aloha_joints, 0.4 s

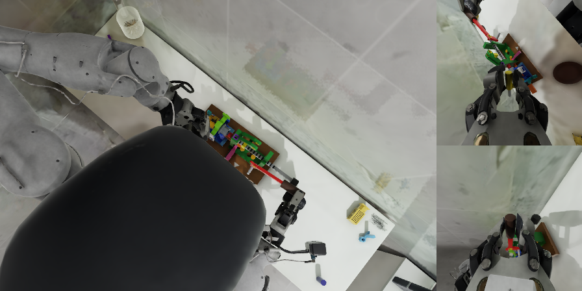R joints -137 -73 80 -136 -7 -9 -14, 310 -185 162, 99 10 -1, 0 -13 -99, 22. L joints -2 -9 3 -138 76 -45 2, 265 107 207, 8 -68 -73, -65 52 -55, 14. Camera 156 -38 994, 14 12 -98, 65 -76 0
[-0.028, -0.155, 0.054, -2.412, 1.335, -0.780, 0.036, 0.12, -2.394, -1.272, 1.393, -2.381, -0.124, -0.155, -0.248, 0.19]

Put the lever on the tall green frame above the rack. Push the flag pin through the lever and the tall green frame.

[-0.210, -0.851, 0.086, -2.120, 1.285, -1.004, -0.010, 0.00, -2.211, -1.364, 1.351, -2.317, -0.095, -0.052, -0.239, 0.00]
